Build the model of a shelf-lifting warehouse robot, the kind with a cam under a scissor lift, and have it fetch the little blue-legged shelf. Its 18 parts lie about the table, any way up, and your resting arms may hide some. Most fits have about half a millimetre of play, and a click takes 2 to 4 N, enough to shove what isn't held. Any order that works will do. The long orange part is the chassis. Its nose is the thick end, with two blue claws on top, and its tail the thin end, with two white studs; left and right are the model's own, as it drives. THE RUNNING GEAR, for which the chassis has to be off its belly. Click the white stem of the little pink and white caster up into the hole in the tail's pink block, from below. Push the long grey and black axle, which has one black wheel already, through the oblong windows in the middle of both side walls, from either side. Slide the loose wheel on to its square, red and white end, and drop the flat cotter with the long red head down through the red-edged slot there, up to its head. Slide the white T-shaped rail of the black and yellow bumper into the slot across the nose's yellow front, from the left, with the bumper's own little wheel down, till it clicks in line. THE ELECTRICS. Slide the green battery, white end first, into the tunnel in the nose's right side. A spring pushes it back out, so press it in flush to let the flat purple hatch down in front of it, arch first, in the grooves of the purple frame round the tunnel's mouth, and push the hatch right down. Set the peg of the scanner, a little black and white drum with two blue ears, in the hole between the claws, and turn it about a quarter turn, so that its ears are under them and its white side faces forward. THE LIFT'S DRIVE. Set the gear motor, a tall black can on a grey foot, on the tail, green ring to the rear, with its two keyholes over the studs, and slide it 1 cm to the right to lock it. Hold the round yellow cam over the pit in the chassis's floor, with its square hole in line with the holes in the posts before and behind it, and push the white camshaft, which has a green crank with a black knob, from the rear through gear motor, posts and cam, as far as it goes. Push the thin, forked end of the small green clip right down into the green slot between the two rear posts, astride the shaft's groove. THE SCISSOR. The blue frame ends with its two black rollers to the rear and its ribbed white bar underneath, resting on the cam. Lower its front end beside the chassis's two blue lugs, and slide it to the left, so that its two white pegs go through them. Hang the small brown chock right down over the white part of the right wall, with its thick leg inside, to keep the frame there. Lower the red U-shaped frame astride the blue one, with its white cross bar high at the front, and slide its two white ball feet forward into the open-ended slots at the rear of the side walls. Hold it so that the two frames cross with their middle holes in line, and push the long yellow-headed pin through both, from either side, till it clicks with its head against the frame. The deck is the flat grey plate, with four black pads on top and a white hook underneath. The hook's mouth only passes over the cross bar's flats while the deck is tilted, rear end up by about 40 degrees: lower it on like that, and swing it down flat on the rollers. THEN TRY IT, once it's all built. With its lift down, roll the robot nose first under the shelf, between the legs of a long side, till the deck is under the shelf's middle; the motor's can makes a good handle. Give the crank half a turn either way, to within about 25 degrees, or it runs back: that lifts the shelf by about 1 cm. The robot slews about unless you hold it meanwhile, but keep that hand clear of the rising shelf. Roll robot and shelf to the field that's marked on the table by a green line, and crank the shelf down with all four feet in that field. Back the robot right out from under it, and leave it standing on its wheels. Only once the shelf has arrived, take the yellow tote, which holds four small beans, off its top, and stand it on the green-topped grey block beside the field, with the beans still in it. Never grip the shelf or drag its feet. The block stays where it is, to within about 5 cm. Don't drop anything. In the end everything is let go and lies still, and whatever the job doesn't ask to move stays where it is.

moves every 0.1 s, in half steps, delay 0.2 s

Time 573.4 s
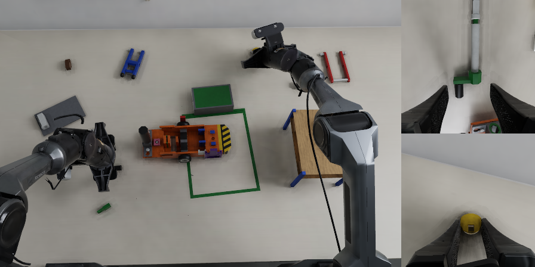C566 R543709413473570567593501536030 L442706323507598518489483598059

L501520498
L502514497
L502512497497500501460
L500510496497500501460
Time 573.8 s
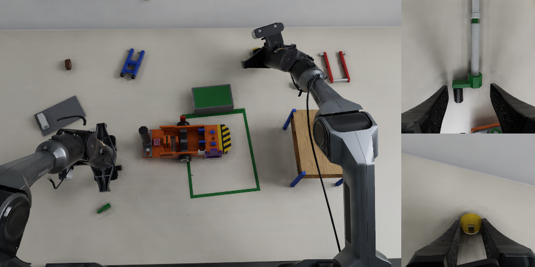C566 R543709413473570567593501536030 L442708324506598518489482598059

L500510496496500500460
L500510496496498500463
L500510496496500500463
L500510496496498500463
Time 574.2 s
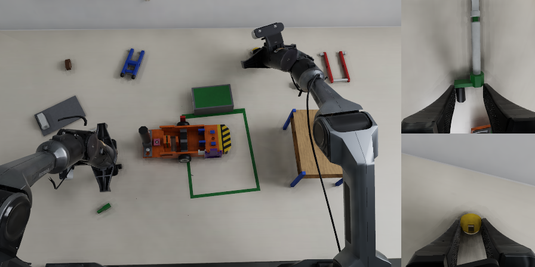C566 R543709413473570567593501536030 L442708324506598519490482598039

L500508496
L499508497
L500508496
L500508496
L499508494
L500508496
L499508497
L500508496
R500494500 L499498497498500499490
R499488502 L498486499
R495474497496502502490 L496482500499512502490
R494458491494504506490 L492476502500524504490
R481456477486510515490 L491472504500536507490
R473454467480516521490 L488470509503544507490
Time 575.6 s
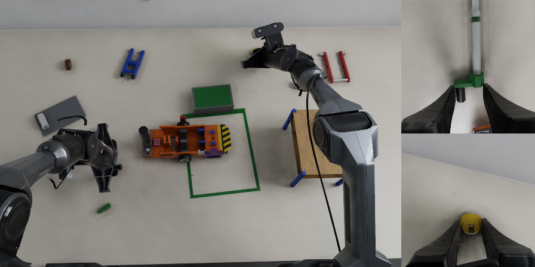C566 R543709412474571565593502536030 L442708323506598517493483598039

R470462458474522524490 L485472509505548508490
R471472452469526523490 L484476511505550508490
R475478449467528522490 L485476509505548508490
R479480450467530522490 L485474509503548507490
